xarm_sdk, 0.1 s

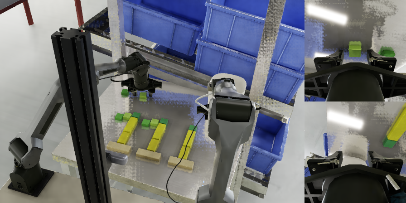R 371 -248 95, 43 0 -90, -19 98 -9, 53. L 514 103 20, 38 10 -92, -26 97 0, 54. Camera -555 -334 887, 74 27 -62, 34 -94 -1
right.set_servo_cartesian([371.3, -248.5, 94.7, -174.3, 24.6, -166.3])
right.set_gripper_position(529)
left.set_servo_cartesian([513.6, 103.1, 20.1, -179.7, 22.8, -165.1])
left.set_gripper_position(537)

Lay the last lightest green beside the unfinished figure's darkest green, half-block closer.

right.set_servo_cartesian([371.4, -291.7, 103.2, -177.7, 23.6, -159.6])
right.set_gripper_position(537)
left.set_servo_cartesian([512.7, 103.1, 18.7, -179.8, 22.8, -165.5])
left.set_gripper_position(145)
